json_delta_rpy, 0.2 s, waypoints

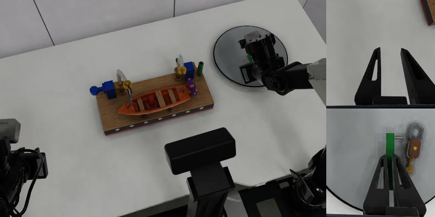R 377 -315 43, 67 -18 -72, -1 -97 24, 9. L 224 303 185, 69 -17 -71, -23 -97 0, 28. Camera -105 101 902, 43 -13 -89, -28 -96 0

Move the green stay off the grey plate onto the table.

{"right": {"position": {"x": -22.5, "y": 31.1, "z": 6.9}, "rotation": {"roll": 1.6, "pitch": -1.4, "yaw": 4.7}, "grip": 0.00}, "left": {"position": {"x": -0.1, "y": 0.1, "z": -0.2}}}
